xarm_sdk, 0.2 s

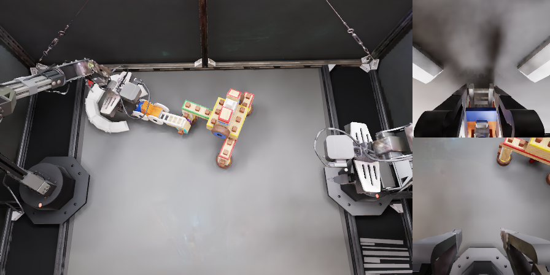R -2 -293 235, -1 42 -91, 100 0 -2, 50. L 256 227 28, -19 -45 -87, 91 -41 1, 31. Camera -146 0 925, 31 0 -95, -3 -100 -1
right.set_servo_cartesian([-2.3, -292.6, 234.9, -178.9, -24.9, 89.5])
right.set_gripper_position(763)
left.set_servo_cartesian([256.2, 227.2, 28.4, 179.2, 29.5, 65.5])
left.set_gripper_position(473)

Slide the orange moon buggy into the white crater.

right.set_servo_cartesian([-3.1, -291.1, 229.3, -178.8, -22.9, 89.4])
right.set_gripper_position(779)
left.set_servo_cartesian([251.3, 228.0, 20.9, 180.6, 30.1, 66.2])
left.set_gripper_position(406)
